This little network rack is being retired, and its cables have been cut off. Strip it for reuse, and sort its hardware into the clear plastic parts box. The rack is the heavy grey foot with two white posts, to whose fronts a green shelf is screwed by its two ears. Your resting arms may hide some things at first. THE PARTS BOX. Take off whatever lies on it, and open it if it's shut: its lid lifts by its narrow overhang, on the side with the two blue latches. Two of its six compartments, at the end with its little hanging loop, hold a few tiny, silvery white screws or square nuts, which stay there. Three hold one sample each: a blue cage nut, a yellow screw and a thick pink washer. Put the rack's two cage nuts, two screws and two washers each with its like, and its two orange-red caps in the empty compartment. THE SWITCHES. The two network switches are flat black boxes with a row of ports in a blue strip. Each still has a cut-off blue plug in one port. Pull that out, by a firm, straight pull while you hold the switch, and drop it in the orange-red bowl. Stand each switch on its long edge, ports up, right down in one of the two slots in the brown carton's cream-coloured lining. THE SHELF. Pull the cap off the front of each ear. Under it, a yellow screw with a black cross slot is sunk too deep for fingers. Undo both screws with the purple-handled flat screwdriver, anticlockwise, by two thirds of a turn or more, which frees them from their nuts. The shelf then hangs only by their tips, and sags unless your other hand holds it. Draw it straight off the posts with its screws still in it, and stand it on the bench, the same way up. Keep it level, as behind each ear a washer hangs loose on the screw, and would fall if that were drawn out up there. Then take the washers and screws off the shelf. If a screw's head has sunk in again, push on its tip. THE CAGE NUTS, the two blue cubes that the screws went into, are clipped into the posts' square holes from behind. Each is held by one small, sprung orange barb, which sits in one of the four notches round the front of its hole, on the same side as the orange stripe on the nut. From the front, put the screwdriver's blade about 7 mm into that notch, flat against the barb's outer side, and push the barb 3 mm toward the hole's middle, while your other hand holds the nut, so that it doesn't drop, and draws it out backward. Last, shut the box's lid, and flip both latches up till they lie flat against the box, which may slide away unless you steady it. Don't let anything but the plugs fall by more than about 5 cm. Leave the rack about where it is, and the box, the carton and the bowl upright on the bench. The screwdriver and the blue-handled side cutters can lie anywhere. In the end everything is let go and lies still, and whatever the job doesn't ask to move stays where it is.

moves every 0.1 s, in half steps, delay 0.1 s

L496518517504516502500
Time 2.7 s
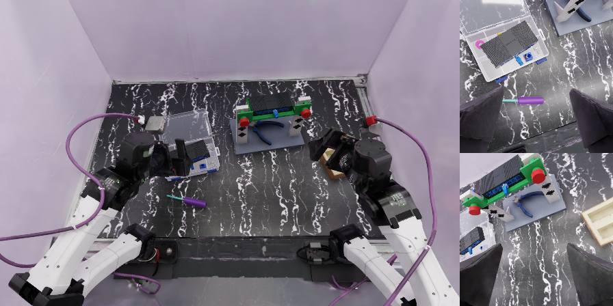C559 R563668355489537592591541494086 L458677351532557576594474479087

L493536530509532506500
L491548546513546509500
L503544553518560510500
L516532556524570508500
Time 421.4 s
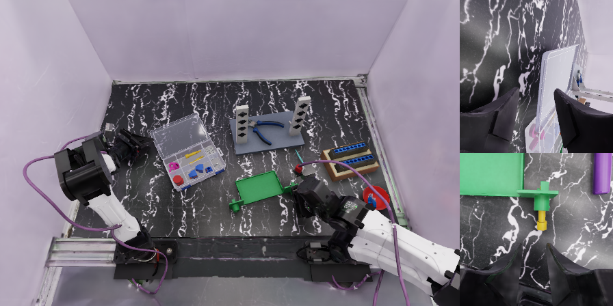C559 R552721333478576561595501532032 L418724396542541581545413520046

R505504504
hold
hold
hold
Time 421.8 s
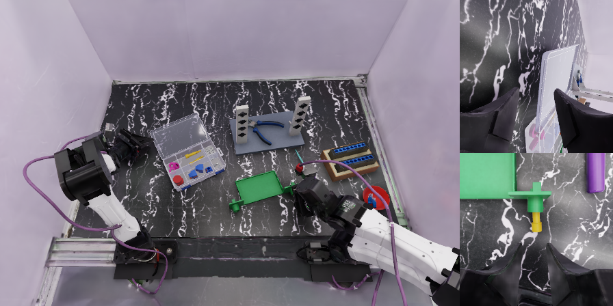C559 R553722334481576562596500529032 L418724396542541581545413520046

hold
R499504510
R500512519500502500500
R499518522
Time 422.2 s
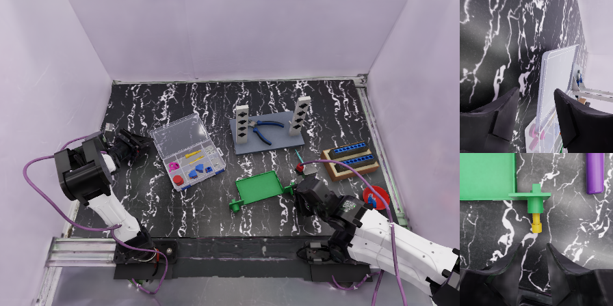C559 R553722335482576563596500528032 L418724396542541581545413520046

R494524513
R489528509499492498500
R488528510500490500500
R488522507500492500500
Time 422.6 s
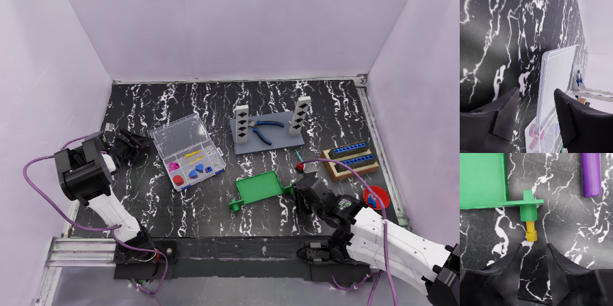C559 R554726337484576563597499525032 L418724396542541581545413520046

R488518507501492502500
R486514509501492502500
R488516507501492502500
R490518506498492501500
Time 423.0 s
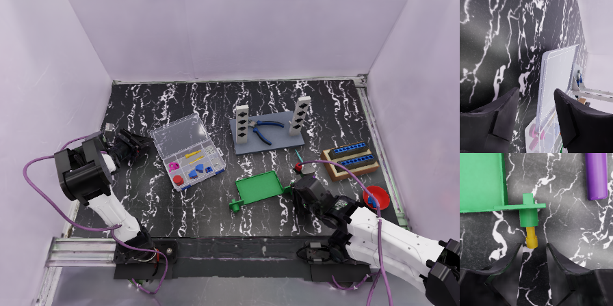C559 R553729338484576563597499525032 L418724396542541581545413520046

R490512504498492501500
R490510504498492501500
R489512502498492501500
R493512500498492501500
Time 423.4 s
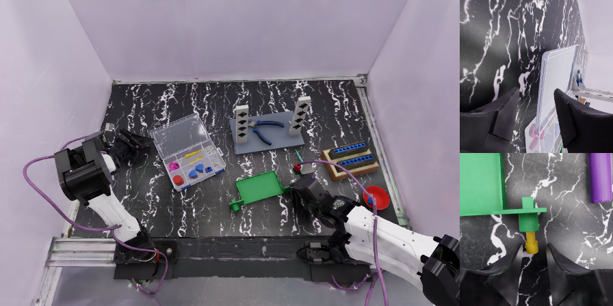C559 R553731339484576564597500525032 L418724396542541581545413520046

R494510499497492499500
R494504499500492500500
R493502497500492500500
R495504496497492499500
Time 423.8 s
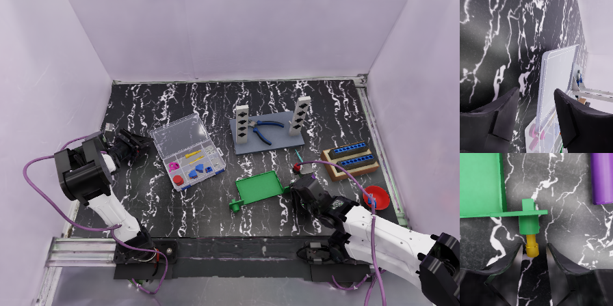C559 R553732339484575564597500525032 L418724396542541581545413520046

R495502496497492499500
R495504496497492499500
R496502498
hold
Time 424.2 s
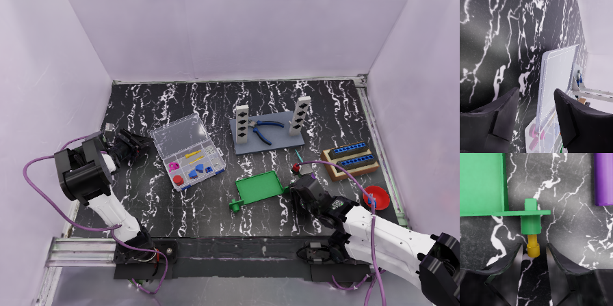C559 R552732339482575563596500527032 L418724396542541581545413520046

hold
hold
hold
R501502497499502498495
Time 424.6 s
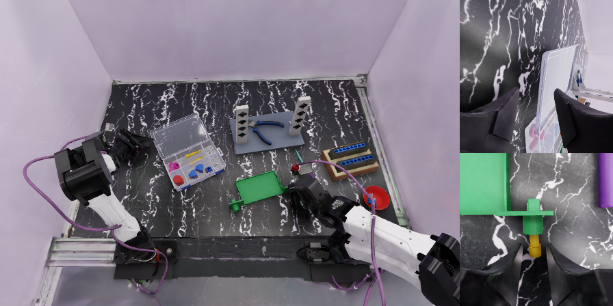C559 R552732339481576563596500529032 L418724396542541581545413520046

R498502497499502498495
R498502497499502498495
R498502497500502500495
R498502497498502501495
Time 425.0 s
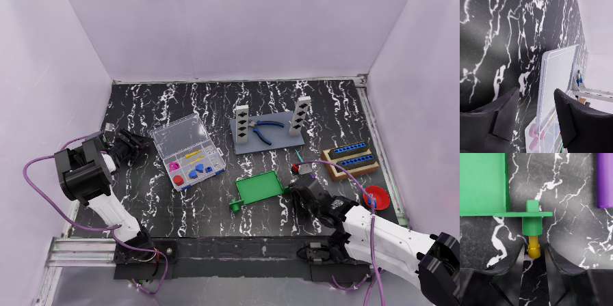C559 R552732340482575563596500528026 L418724396542541581545413520046

R500502496498502501495
R497502495498502501495
R498502494498502501495
R498502494497502499495
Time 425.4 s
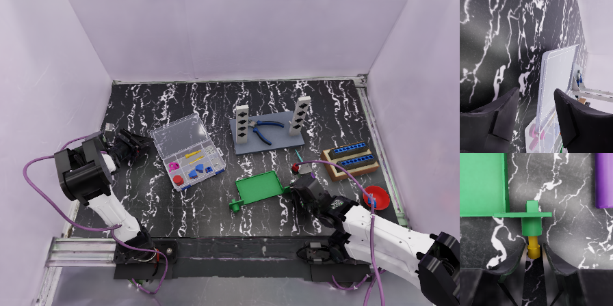C559 R552732340482575563596500528020 L418724396542541581545413520046

R500502496497500499495
R500502496497500499495
R500502496497500499495
R500502496497500499495
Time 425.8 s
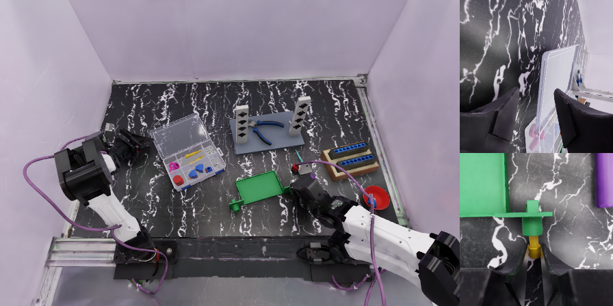C559 R552732340482575564596500527016 L418724396542541581545413520046

R501502497497500499495
R501500497497500499495
R501500497497500499508
hold
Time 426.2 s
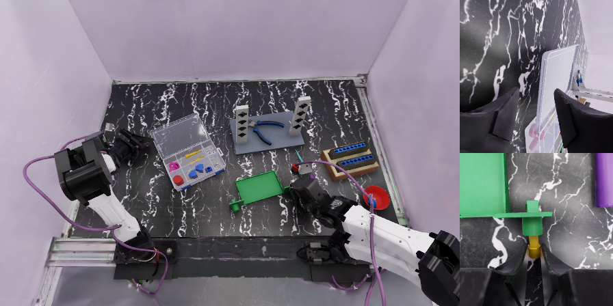C559 R552732340483575564596500527015 L418724396542541581545413520046

hold
hold
R502500496496498498500
R503498493492496495500
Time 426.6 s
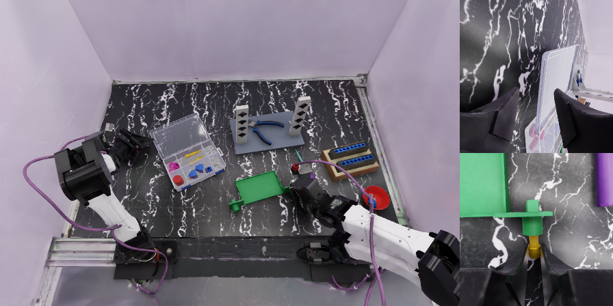C559 R552732339483576563596500527015 L418724396542541581545413520046

R505498492490496495500
R505496492488496496500
R505496490491496496500
R506494491493496497500
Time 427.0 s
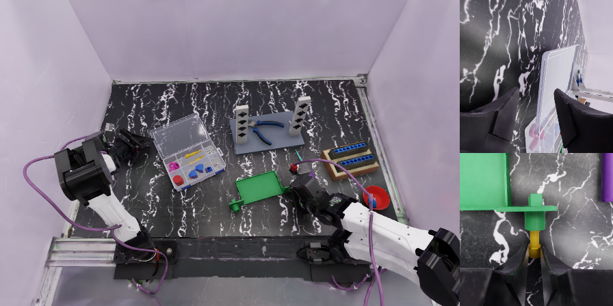C559 R552732337483580558596500528015 L418724396542541581545413520046

R505494490
R507496489
R509496485
R511498484
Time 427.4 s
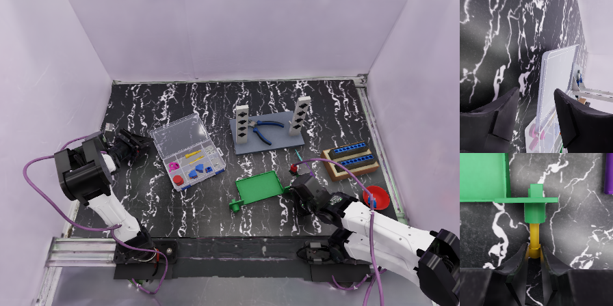C559 R552732335483583554596500529015 L418724396542541581545413520046

R509498485
R508500490506502498500
R507498493507504500500
R508498495509506499500
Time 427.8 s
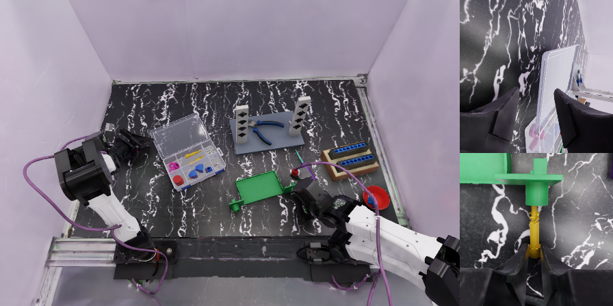C559 R553732331482584551595501532015 L418724396542541581545413520046

R511496498510506501500
R512498497511506498500
R512498504511508498500
R509498504511506498500
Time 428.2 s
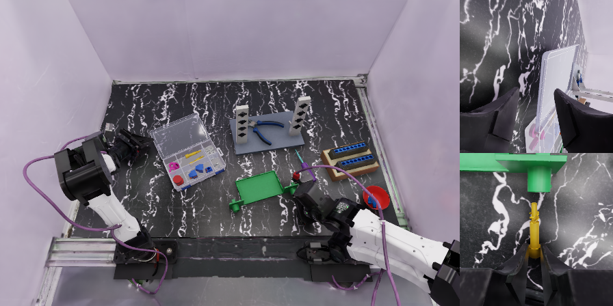C559 R554732328481584551595501532015 L418724396542541581545413520046

R510498505511508498500
R508496509512506500500
R506496513512506500500
R505496516512506500500
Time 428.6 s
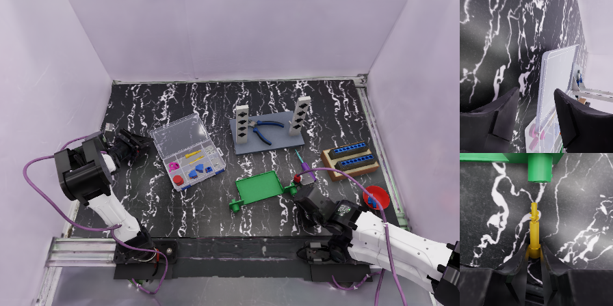C559 R555732326482585550595501532015 L418724396542541581545413520046

R503496519512506500500
R503496519512506500500
R503496519512506500500
R502496518512506500500
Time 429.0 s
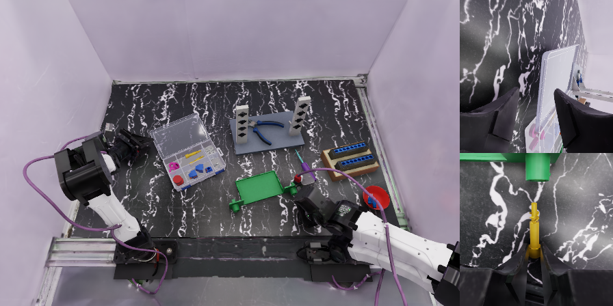C559 R555732326483584551595500531015 L418724396542541581545413520046

R500496514510504501500
R498496511508502502500
R495496508
R496496505
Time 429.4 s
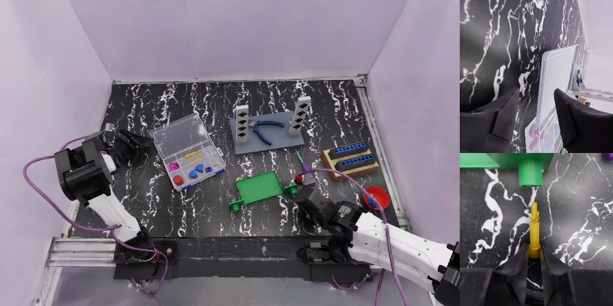C559 R556732327485582555596498529015 L418724396542541581545413520046

R494496502
R496498500
R496498500
hold
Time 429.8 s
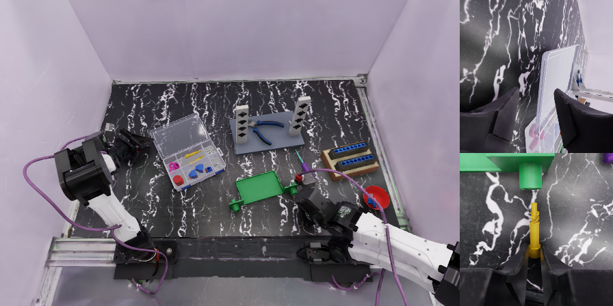C559 R556732328484582556596498529015 L418724396542541581545413520046

hold
hold
hold
R495466496498498501490
R491432494
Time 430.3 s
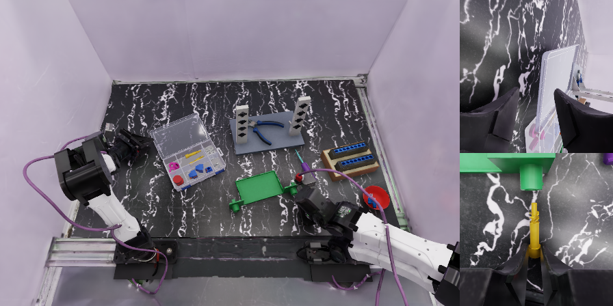C559 R555732328484581556596499529015 L418724396542541581545413520046

R481402496
R472390497
R464420506498488494490
R459450517501476487490
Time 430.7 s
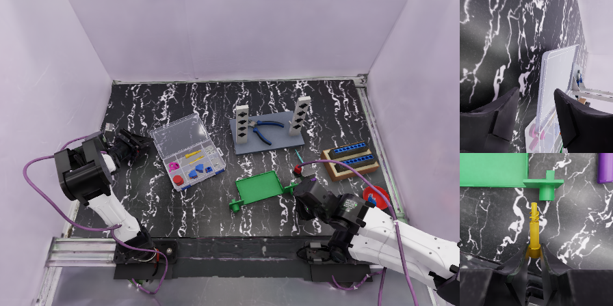C559 R550717329479579557595503532015 L418724396542541581545413520046

R469478518501476487490
R453482527505464490490
R431476537510456496490
R433474536510460501490
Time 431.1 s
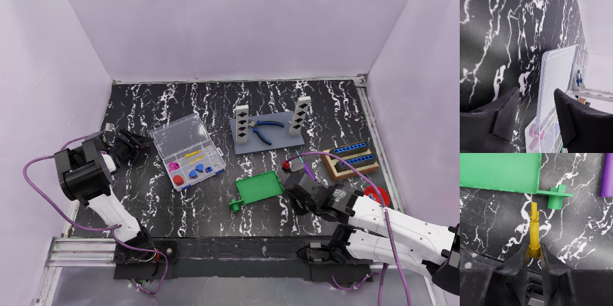C559 R545715331480582553591496541015 L418724396542541581545413520046

R422472542513456501490
R416472543513452501490
R427470539511458502490
R419468544514454503490
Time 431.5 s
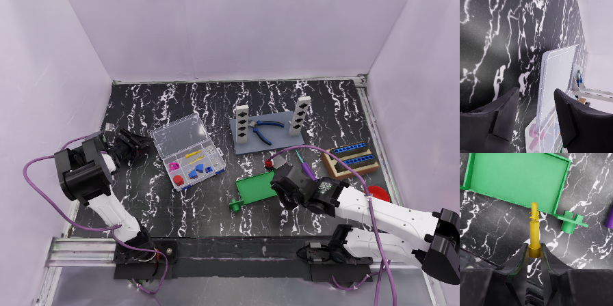C559 R536714336473582550581492558015 L418724396542541581545413520046

R418468547513452501490
R430472542511458502490
R423470546513456501490
R420470546513452501490
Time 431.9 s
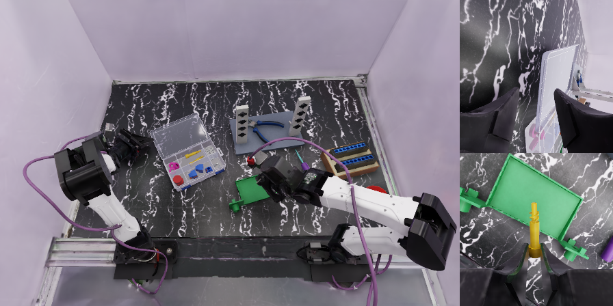C559 R526713341465581547569488572015 L418724396542541581545413520046

R430470539511458502490
R423472544511456502490
R422472545513452501490
R431474541510458501490
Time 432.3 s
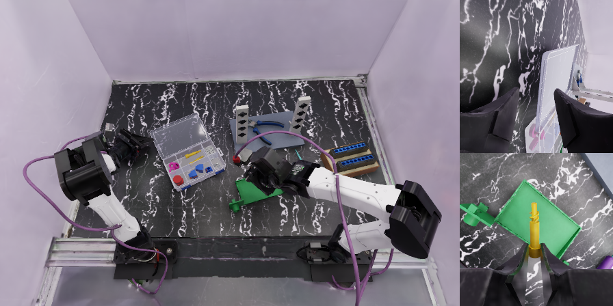C559 R517711346458580542554484583015 L418724396542541581545413520046

R426478544511458502490
R426482547511460502490
R421484550510460501490
R414488555510460501490
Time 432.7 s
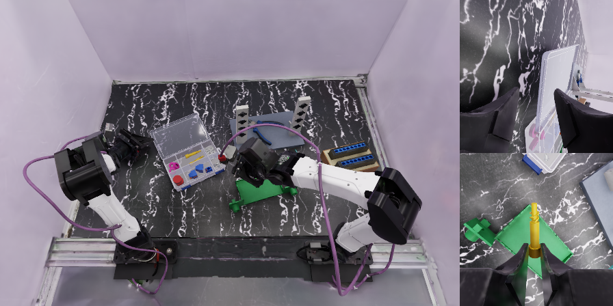C559 R507711352453580537538481590015 L418724396542541581545413520046

R414492555508460502490
R413494557509460504490
R435492543508468505490
R435492543508468505490
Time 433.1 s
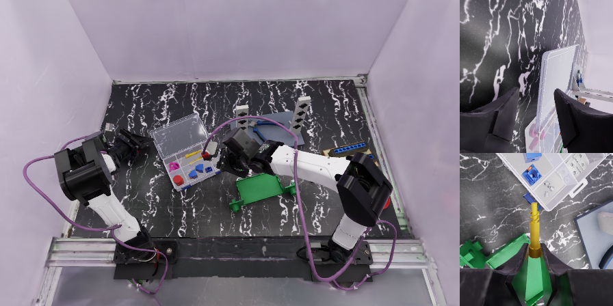C559 R495713360450581531523478595015 L418724396542541581545413520046

R431490544507468503490
R417492555507464503490
R439496541506470501490
R449504535503470498490
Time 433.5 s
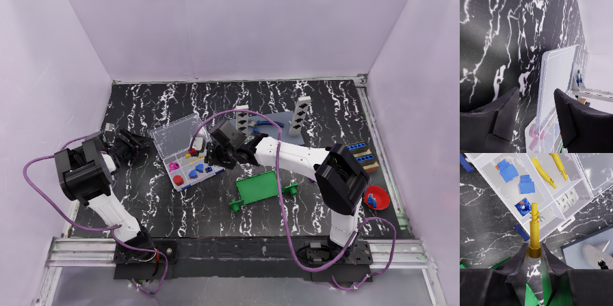C559 R483713367445579528511474596015 L418724396542541581545413520046

R449504535502468496490
R433500544503466498490
R432504546502466499490
R446508534500468496490
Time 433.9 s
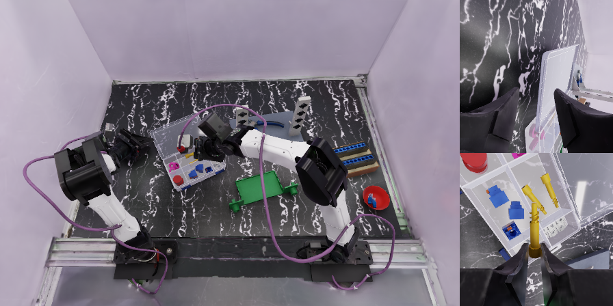C559 R473714374443579524499471596015 L418724396542541581545413520046

R458506527500470496490
R475502516498476497490
R483500511496478498490
R486500509496482498490
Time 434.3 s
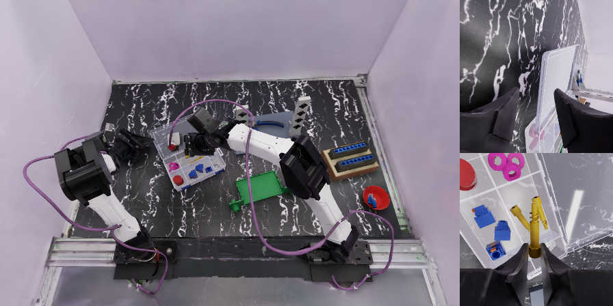C559 R465716379443580519488469594015 L418724396542541581545413520046

R484498512497482499490
R486500509497484499490
R490500506494486499490
R490500506496486500490
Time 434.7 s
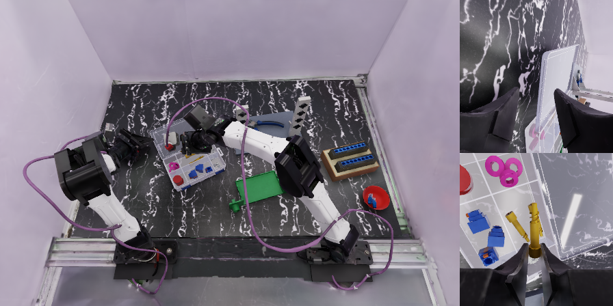C559 R462717381443580517483468593015 L418724396542541581545413520046

R492498505496488500490
R494498506496488500490
R496498505496490500490
R498496504496490500490
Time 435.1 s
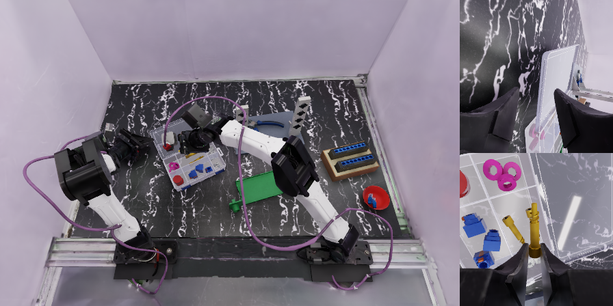C559 R460717382443581515480468593015 L418724396542541581545413520046

R503496501496492500490
R503496498494494502490
R503496498494494502490
R503494501495494503490
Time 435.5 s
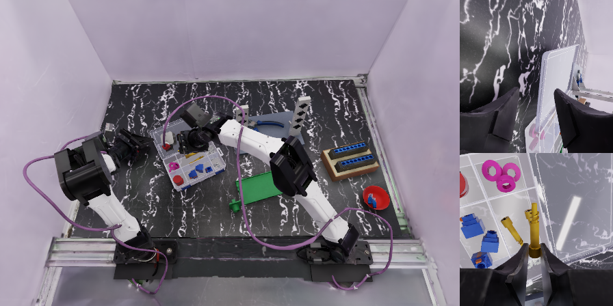C559 R460717383443581514478468592015 L418724396542541581545413520046

R503494501497494502490
hold
hold
R496498498
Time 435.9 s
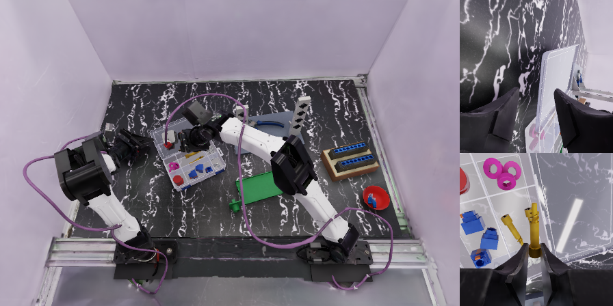C559 R460717383442581512477470592015 L418724396542541581545413520046

R496500498
hold
hold
hold
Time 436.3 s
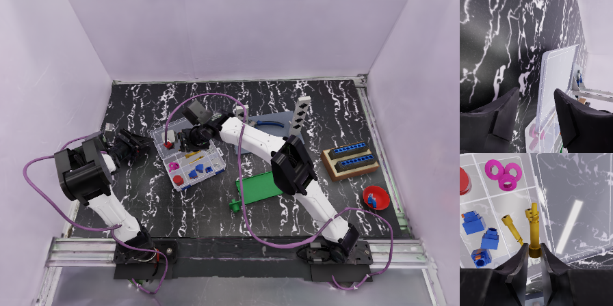C559 R460716383442581511476470592015 L418724396542541581545413520046

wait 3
R500518500
R501528502
R501536502
R499536503
R496530505
R496524505
